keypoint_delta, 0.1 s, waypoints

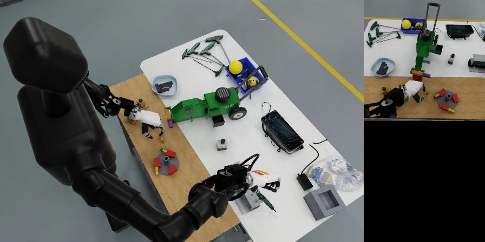R 299 1050 311, 13 99 -12, 77 -2 64, 25, tips -40 128 184, -44 175 203, -47 126 145, -65 132 133, -87 137 128. L -124 1225 625, 22 77 -60, 95 -3 31, 32, tips 36 104 196, 38 172 208, 41 119 149, 61 124 139, 84 127 136. Camera 1270, 0 86 50, 100 0 0

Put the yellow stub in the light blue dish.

R499501499497501498506500506t500501500i500499500 L503504506497499500507498500t500501500i500501500r500500500
